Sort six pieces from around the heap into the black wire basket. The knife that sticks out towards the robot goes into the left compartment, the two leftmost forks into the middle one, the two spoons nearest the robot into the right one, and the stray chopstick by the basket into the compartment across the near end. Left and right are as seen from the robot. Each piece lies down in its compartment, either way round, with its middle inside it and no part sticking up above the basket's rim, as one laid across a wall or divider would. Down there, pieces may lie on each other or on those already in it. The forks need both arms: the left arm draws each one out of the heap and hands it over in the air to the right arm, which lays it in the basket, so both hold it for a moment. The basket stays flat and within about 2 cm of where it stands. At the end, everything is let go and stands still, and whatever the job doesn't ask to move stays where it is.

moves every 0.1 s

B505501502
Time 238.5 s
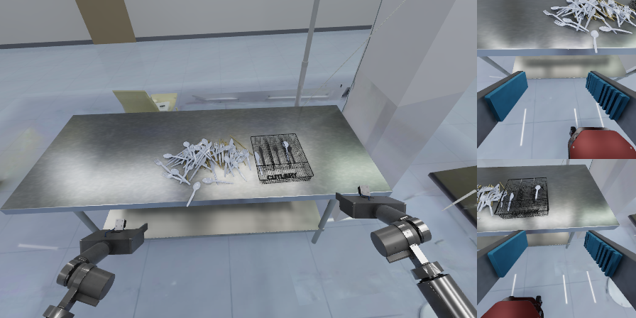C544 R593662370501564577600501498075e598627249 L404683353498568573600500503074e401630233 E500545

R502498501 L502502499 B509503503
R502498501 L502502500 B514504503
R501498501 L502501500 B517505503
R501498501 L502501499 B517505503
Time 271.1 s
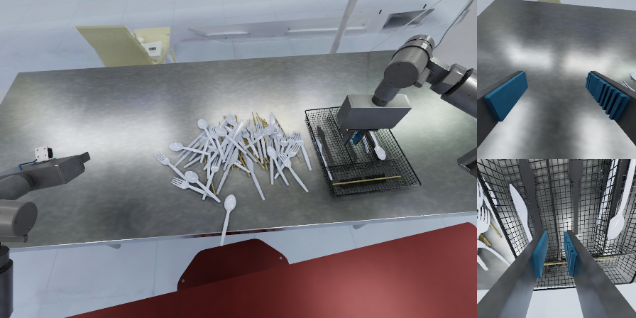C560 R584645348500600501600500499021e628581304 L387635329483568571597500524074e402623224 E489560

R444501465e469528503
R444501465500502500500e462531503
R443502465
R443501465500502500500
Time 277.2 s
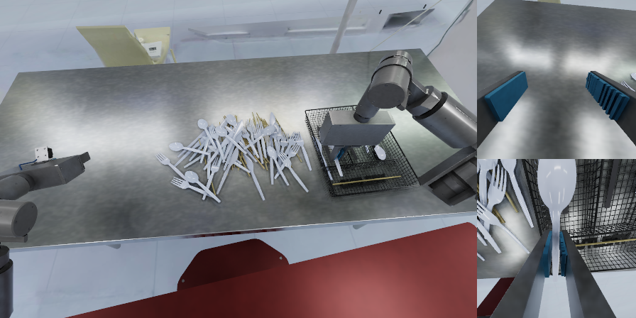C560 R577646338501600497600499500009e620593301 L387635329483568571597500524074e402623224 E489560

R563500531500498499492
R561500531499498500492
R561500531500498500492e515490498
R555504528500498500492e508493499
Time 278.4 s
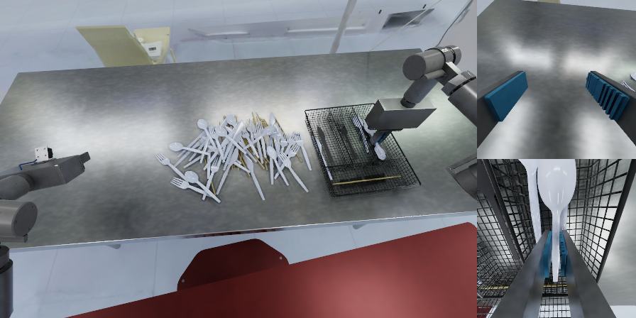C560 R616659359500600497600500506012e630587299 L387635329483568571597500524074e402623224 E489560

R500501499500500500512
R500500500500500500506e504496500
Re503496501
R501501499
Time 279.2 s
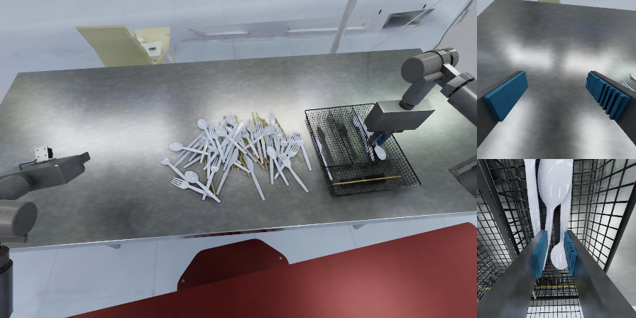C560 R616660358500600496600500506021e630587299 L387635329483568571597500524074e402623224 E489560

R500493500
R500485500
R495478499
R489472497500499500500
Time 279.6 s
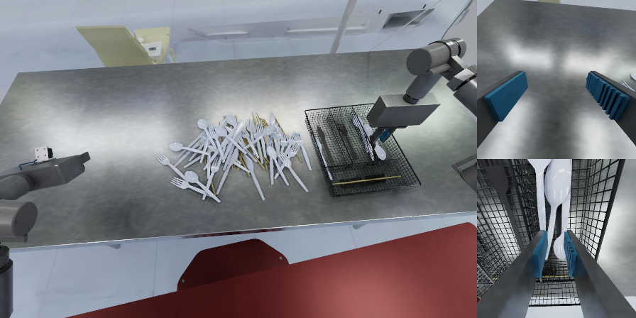C560 R614652358501600496600500507021e631585300 L387635329483568571597500524074e402623224 E489560

R475477492500497500500
R461484487501496500500
R448493483501495500500
R439498481500494500500
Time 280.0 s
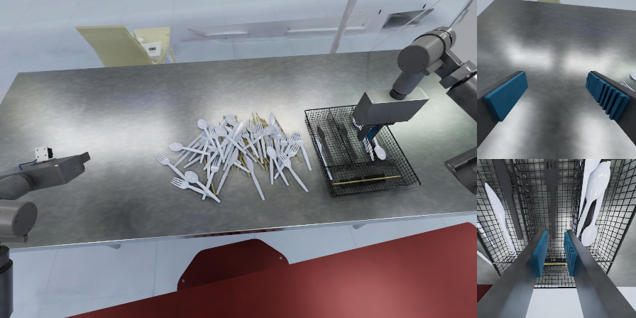C560 R596645352500600498599500512021e627586302 L387635329483568571597500524074e402623224 E489560

R437501478500494500500
R437501479501494500500
R437501479500494500500e458519506
R436501478500494500500e453519505
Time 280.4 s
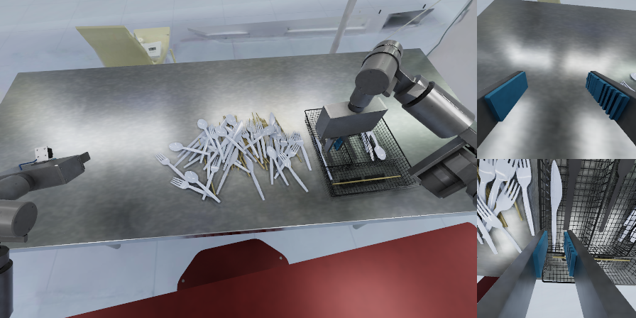C560 R568645343501600498598499520021e612592305 L387635329483568571597500524074e402623224 E489560

R434502477500493501500
R436501478500493501500
R436500479501494500500
R435500479501494500500e445505498
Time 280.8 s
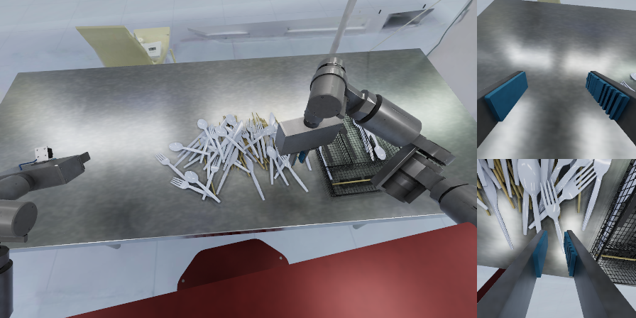C560 R541646332501600498596500529021e592595306 L387635329483568571597500524074e402623224 E489560

R438501479500494500500e445504494
R440503479500495500500
R453507484501496501500
R466511489501496501500
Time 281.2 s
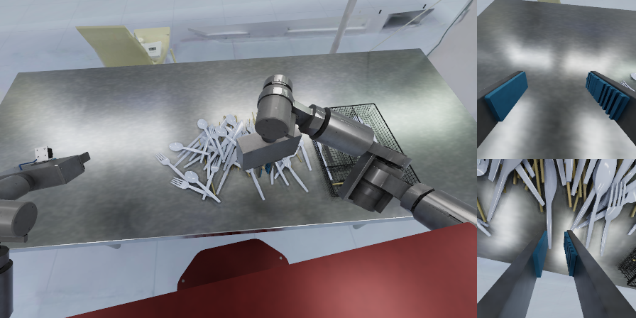C560 R518648324500600499594500535021e574595303 L387635329483568571597500524074e402623224 E489560

R482512494500498500504
R494512498
R498507499
R500502499
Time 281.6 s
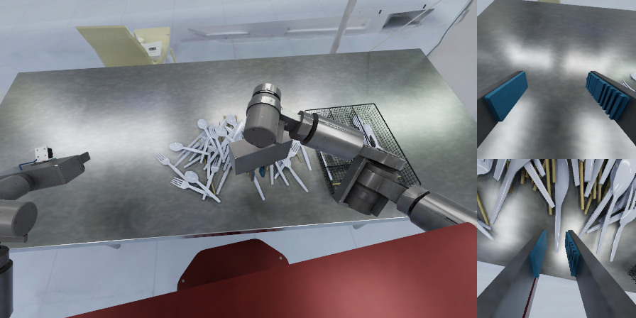C560 R515651323500600499593500536024e571596302 L387635329483568571597500524074e402623224 E489560

hold
hold
R500508500
R501516500500501500500
R502522500
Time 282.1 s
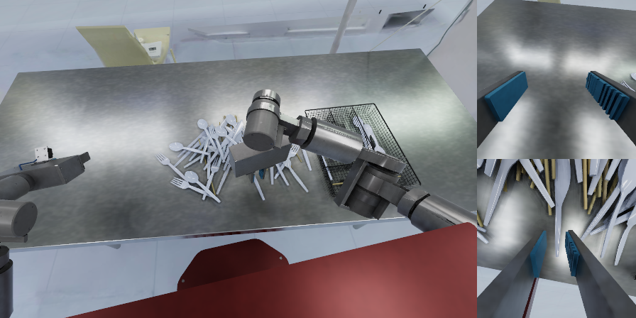C560 R515655323500600500594500535024e572597301 L387635329483568571597500524074e402623224 E489560

R502526500500502500500
R501522500
R501516500
R500510500
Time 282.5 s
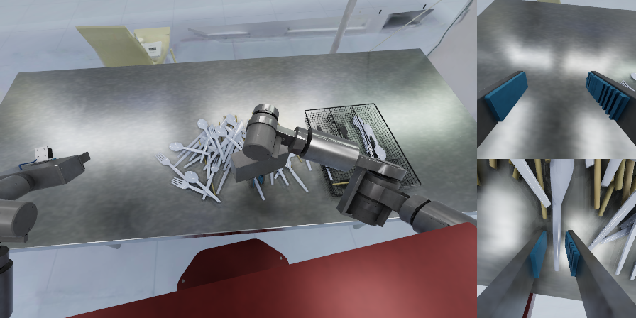C560 R515663324500600500594500533024e573600299 L387635329483568571597500524074e402623224 E489560

R500505500
R500502500500500500476
R500501500500500500476
R500501500500500500492
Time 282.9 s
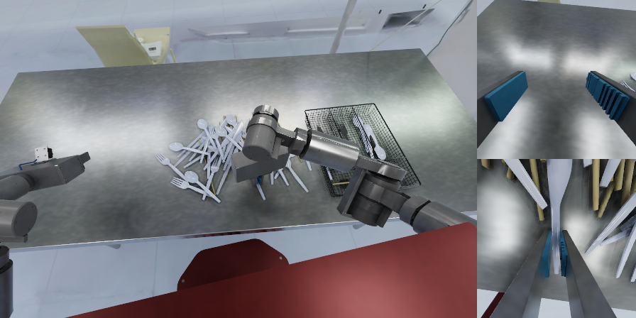C560 R516664324500600500594500533009e573600298 L387635329483568571597500524074e402623224 E489560

R500501499500500500492
R499501499500500500492
hold
R501500498499500500492
R501498496498500500492
R504497488
R506497481498500499492
R506490482
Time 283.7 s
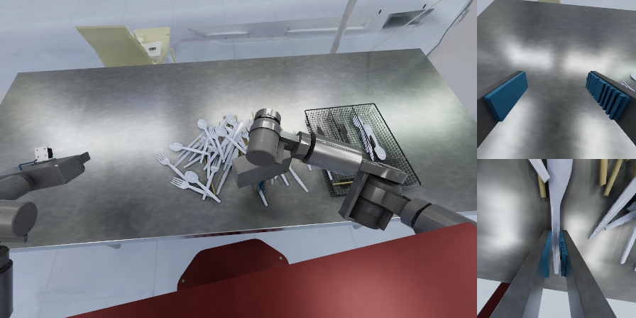C560 R517662318501600497594500533009e574601298 L387635329483568571597500524074e402623224 E489560

R506483484
R503473491
R501464497
R501469500
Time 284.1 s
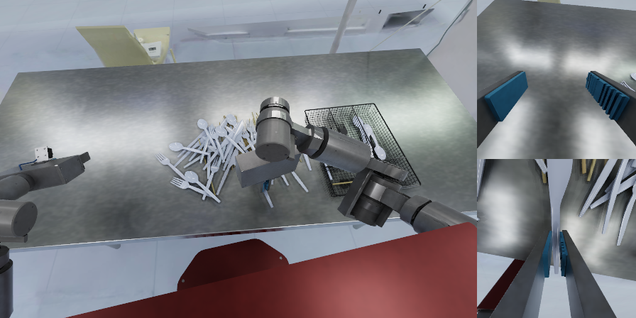C560 R519651314502600496594499533009e574600299 L387635329483568571597500524074e402623224 E489560

R500476500e497489510
R500488500
R500498501
hold
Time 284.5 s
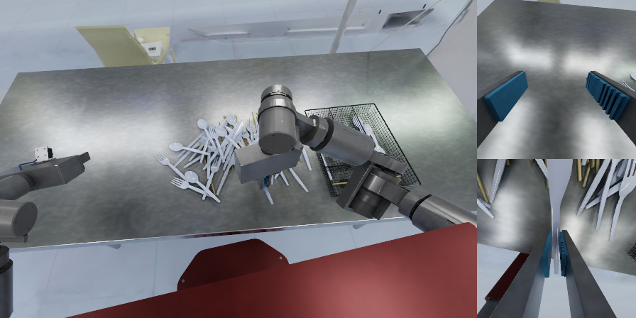C560 R519646314501600496594500533009e573598301 L387635329483568571597500524074e404622226 E489560

hold
R509501506 L511503503496496499495
R519501512500501500492 L523506506493492498495
R534501521500504500492 L541508510488487496490
R545501528501505500492 L553510513484482494491
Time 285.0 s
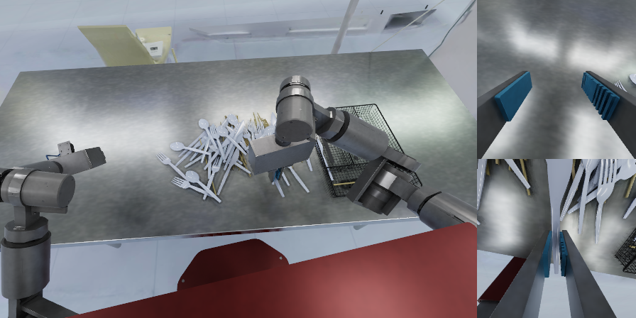C560 R530646321501600497595500530009e582598303 L400639331476579556592499540063e416619240 E489560

R552501533501505500492 L562508516483480492487
R556501535501506500492 L567510516482479491489e542459556
R557501536501506500492e535501499 L566510517484480489488e518455553
R556501535500506500492e532499498 L562511515485481489491
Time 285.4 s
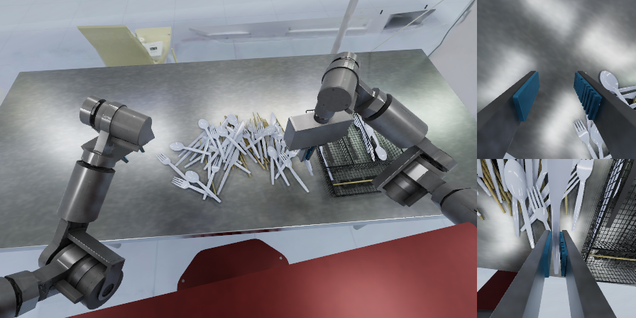C560 R553645337501600498597500523009e598597304 L428645338477594525573500568043e430602263 E489560

R555501534501507500492 L548513512489485491493
R555502535501506500492 L534514510493490493495
R546508529501505500492 L519514505495495496500
R536513522501504500492 L507511503498498498500
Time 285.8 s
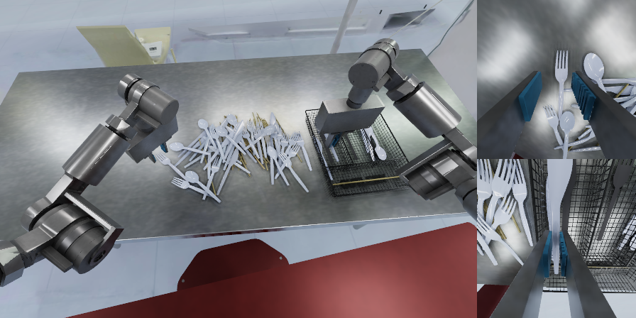C560 R575648350501600498599500515009e610595304 L441651342483598512564501577037e429589274 E489560

R522522513 L502507501e490498504
R511528506e499510492 Le487498505
R504527502e496511493
R500524500
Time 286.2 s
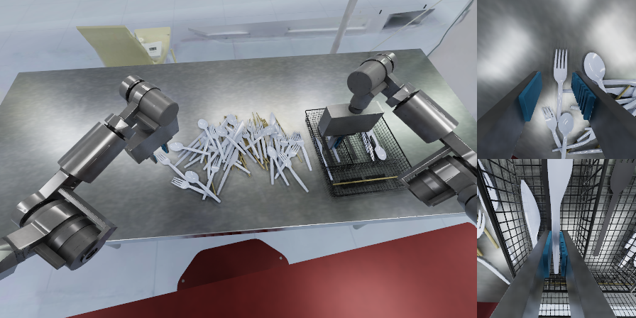C560 R579658354500600499599500513009e611597302 L441652341483598512563502577037e426588275 E489560

R500516500
R500510500 Le488497504
R500504500500500500514 Le485496505
R500501499500500500512
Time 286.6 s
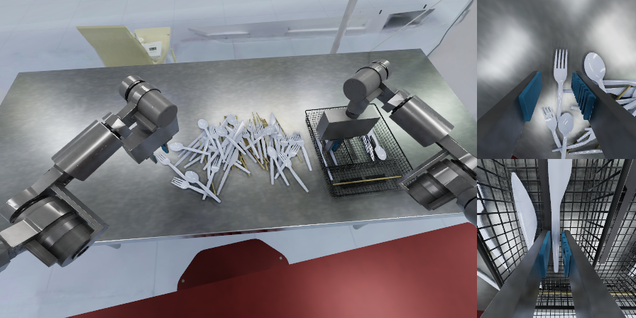C560 R579662354500600499599500513018e611598301 L441652341483598511563502578037e423587277 E489560

R500501500500500500506
hold
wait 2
R500492500 L499506504501501500500
R500483500 L497512509501502500500
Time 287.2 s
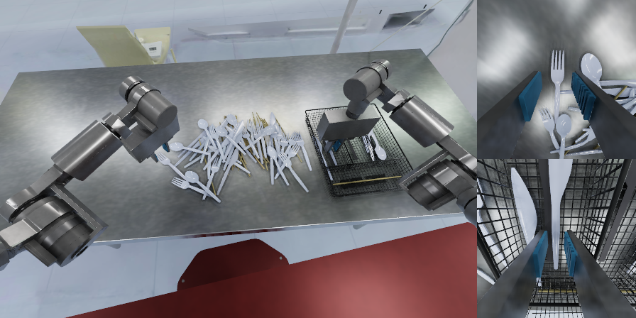C560 R579660353501600499599500514021e611598301 L441653343484598513564500577037e423586277 E489560

R500474500 L497520508
R499468500 L498525506500501500500
R500472501 L499521504e497496503
R500479501 L500517501e496496503
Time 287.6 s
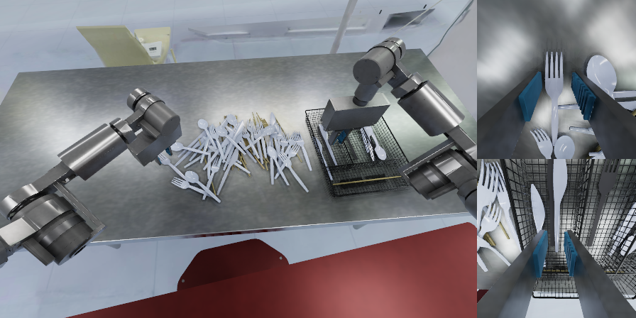C560 R578648353501600499599500514021e611594304 L440662345484598513565500576037e423585277 E489560

R500490500 L500510500
L500505500
L500503500500500500463
L500501500500500500463
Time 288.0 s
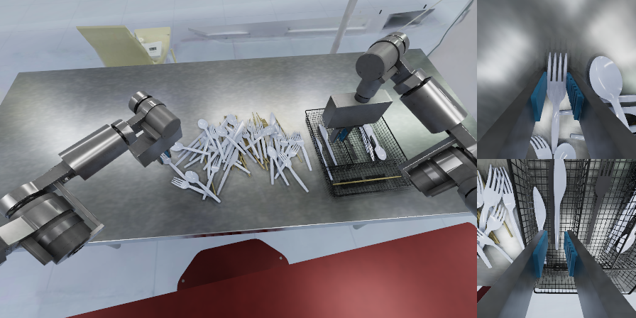C560 R578647353500600499599500514021e611594305 L440664346484598514565500576024e423585278 E489560

L500500500500500500477
L500501500500500500477
L500501500500500500477
hold
R490498495501497500500 L499499501501500501490
